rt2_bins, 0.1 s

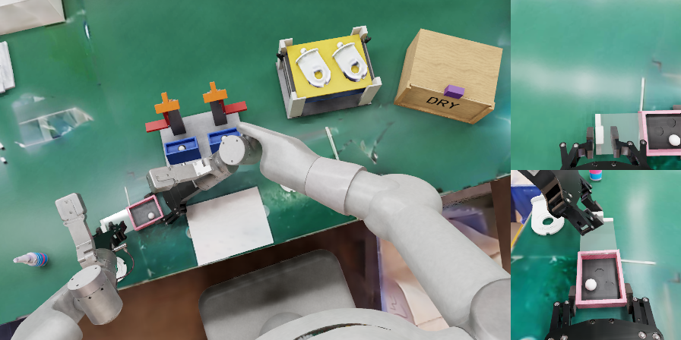R 397 194 15, -10 85 -52, 99 11 -1, 56. L 379 312 38, 56 7 -82, 12 -99 0, 21. Camera 173 37 1036, 22 -8 -97, -33 -94 0

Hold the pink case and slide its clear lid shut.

0 127 128 129 128 128 128 200 128 128 128 128 128 128 176
